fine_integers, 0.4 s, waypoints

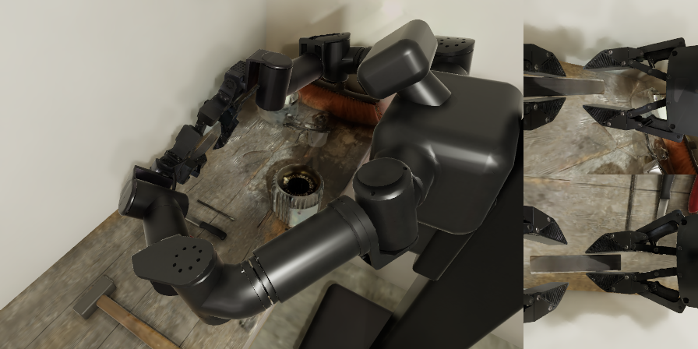R 541 39 148, 41 15 -90, 90 8 42, 52. L 544 93 131, 31 -81 -50, -91 -9 -41, 27. Camera -19 613 816, 38 -58 -72, -85 -53 -1
54053,3861,14840,19090,21511,5805,5176,54356,9314,13067,16096,-18491,13313,2710

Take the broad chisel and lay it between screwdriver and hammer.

53195,3510,17066,19049,21498,5811,5212,54358,9313,13078,16095,-18490,13315,0
